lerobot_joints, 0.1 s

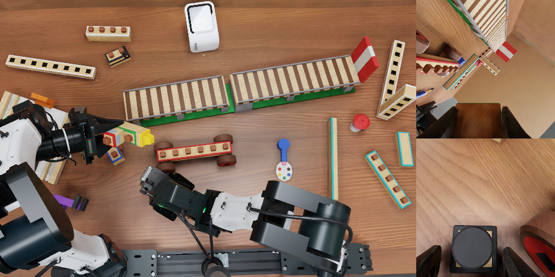R joints 69 112 45 18 8 8, 183 150 15, 37 59 -72, 85 -53 1, 45. L joints 27 98 58 -64 68 -24, 293 218 166, 33 -87 -35, 67 -5 74, 31. Camera 22 33 910, 31 -2 -95, -3 -100 1
{"right_j1.pos": 68.9, "right_j2.pos": 112.0, "right_j3.pos": 45.1, "right_j4.pos": 18.0, "right_j5.pos": 7.8, "right_j6.pos": 7.8, "right_grip.pos": 43, "left_j1.pos": 27.3, "left_j2.pos": 97.8, "left_j3.pos": 57.7, "left_j4.pos": -63.5, "left_j5.pos": 67.8, "left_j6.pos": -23.9, "left_grip.pos": 30}

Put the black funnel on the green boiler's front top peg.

{"right_j1.pos": 68.4, "right_j2.pos": 113.0, "right_j3.pos": 46.4, "right_j4.pos": 18.5, "right_j5.pos": 6.7, "right_j6.pos": 7.4, "right_grip.pos": 42, "left_j1.pos": 27.3, "left_j2.pos": 97.8, "left_j3.pos": 57.7, "left_j4.pos": -63.5, "left_j5.pos": 67.8, "left_j6.pos": -23.9, "left_grip.pos": 0}
